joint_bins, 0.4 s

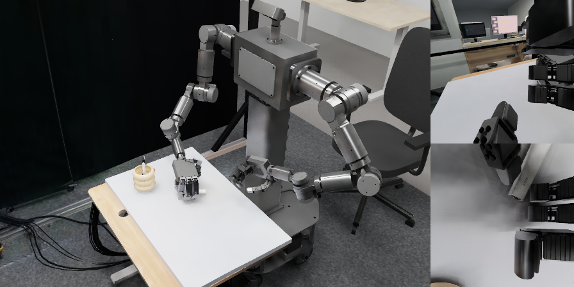R joints -79 98 -120 50 95 -40 57, 383 -76 15, -6 -5 -100, -71 -70 8, 25, tips -61 -74 131, -65 -106 129, -40 -121 127, -5 -90 64. L joints -83 -46 -43 106 -112 -34 -12, 261 160 149, 79 17 -59, 27 -96 8, 29, tips -57 89 122, -59 122 118, -37 148 126, -11 105 32. Camera 1163 1305 1367, -46 -69 -56, -83 56 0

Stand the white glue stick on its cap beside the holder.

128 129 130 126 128 128 126 33 128 126 126 129 131 126 132 138 119 128 128 128 128 128 128 128 128 128 128 61 128 128 128 128 128 128 128 128 128 128 128 128
